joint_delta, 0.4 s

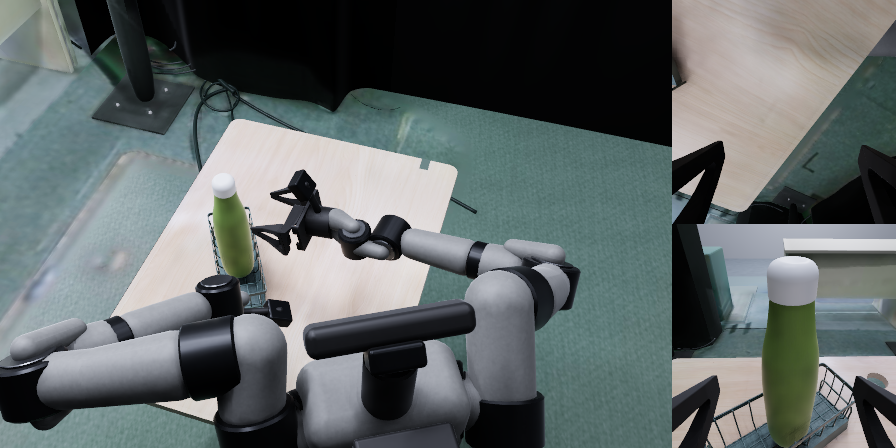R joints -40 34 -59 -99 47 -1 -8, 519 91 254, 50 85 -16, 87 -50 0, 88. L joints -54 74 -75 -142 -7 58 -57, 295 189 161, -1 1 -100, -100 -2 1, 89. Camera -394 130 1285, 64 -12 -76, -18 -98 0

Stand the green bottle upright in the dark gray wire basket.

R494514498487506504505501
